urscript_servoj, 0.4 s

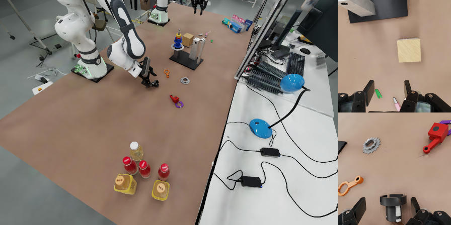R joints 12 8 -6 -153 125 149 -126, 440 -430 58, 48 46 -75, 31 -89 -35, 78. L joints -59 -2 26 -123 9 125 65, 479 258 284, 11 5 -99, -97 21 -10, 54. Camera 834 -1081 767, -20 53 -83, 89 44 6
servoj([0.2062, 0.1437, -0.1021, -2.6739, 2.1756, 2.5986, -2.1906]) # right
rq_move(35) # right
servoj([-1.0352, -0.0388, 0.4587, -2.1487, 0.1562, 2.1800, 1.1408]) # left
rq_move(102) # left

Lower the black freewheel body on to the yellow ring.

servoj([0.1975, 0.1394, -0.1048, -2.6870, 2.1830, 2.6098, -2.2396]) # right
rq_move(34) # right
servoj([-1.0355, -0.0631, 0.4661, -2.1639, 0.1555, 2.1818, 1.1355]) # left
rq_move(101) # left
